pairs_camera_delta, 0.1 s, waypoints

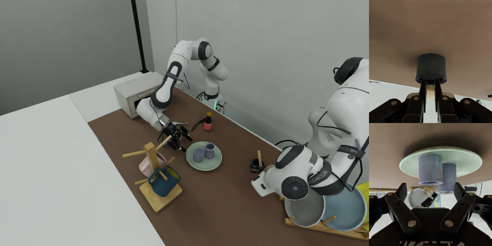R 21 124 916, 75 65 11, 43 -61 67, 81. L 377 227 818, 17 11 98, -97 -15 19, 14. Camera 787, 0 -75 -66

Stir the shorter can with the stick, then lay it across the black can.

R: position x=+0 y=+1 z=+1 rotation rx=-0.2 ry=+0.1 rz=+0.3 grip=+1 | L: position x=-2 y=-1 z=+1 rotation rx=+1.9 ry=+0.9 rz=+1.0 grip=-13
